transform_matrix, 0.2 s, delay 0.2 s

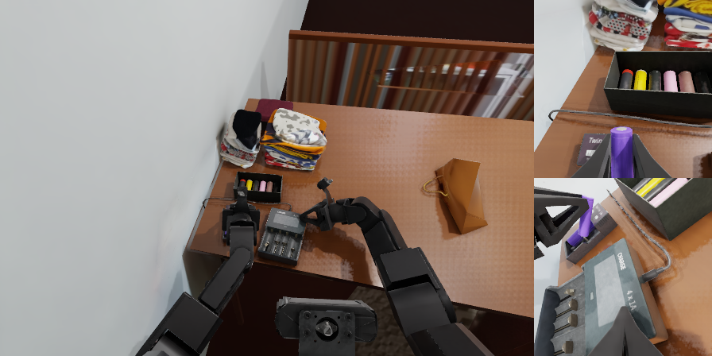R 531 -28 44, 11 88 -46, 76 -38 -53, 0. L 549 160 69, 89 13 -44, 9 -99 -12, 17. Camera 0 48 871, 63 4 -77, 5 -100 -1
right matrix: 0.641 0.759 0.114 0.531 0.290 -0.376 0.880 -0.028 0.711 -0.531 -0.461 0.044; gripper: 0.000
left matrix: 0.455 0.091 0.886 0.549 -0.062 -0.989 0.134 0.160 0.888 -0.115 -0.444 0.069; gripper: 0.017

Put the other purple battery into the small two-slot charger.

right matrix: 0.672 0.735 0.095 0.520 0.307 -0.392 0.867 -0.034 0.674 -0.553 -0.489 0.022
left matrix: 0.455 0.098 0.885 0.550 -0.048 -0.990 0.135 0.164 0.889 -0.104 -0.446 0.061; gripper: 0.000
